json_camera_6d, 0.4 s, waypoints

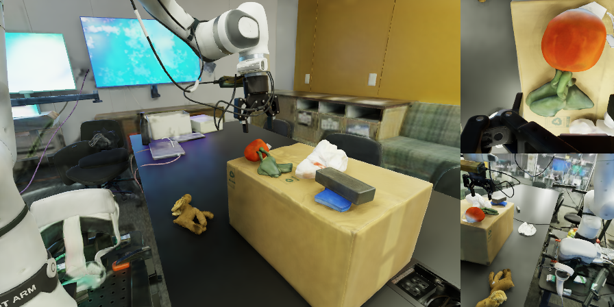R 89 -70 707, 9 97 22, 88 -18 43, 89. Camera 560, -4 -94 -35
{"arm": {"position": [0.089, -0.070, 0.707], "rotation": [-0.458, -0.158, 0.875, 0.884, -0.182, 0.430], "gripper": 0.089}}

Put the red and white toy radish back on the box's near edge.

{"arm": {"position": [0.089, -0.071, 0.706], "rotation": [-0.458, -0.155, 0.875, 0.883, -0.188, 0.429], "gripper": 0.089}}
